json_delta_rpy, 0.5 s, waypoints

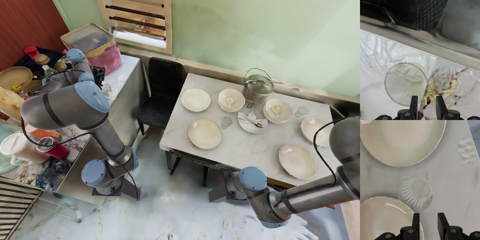R 179 -992 197, 13 17 -98, -57 -79 -21, 25. L 585 540 186, 20 1 -98, -98 -7 -20, 25. Camera -174 -13 1019, 52 -1 -85, 3 -100 3

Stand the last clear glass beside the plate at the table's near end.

{"left": {"position": {"x": 1.7, "y": -0.8, "z": -14.1}, "rotation": {"roll": 0.1, "pitch": 0.0, "yaw": 0.0}}}
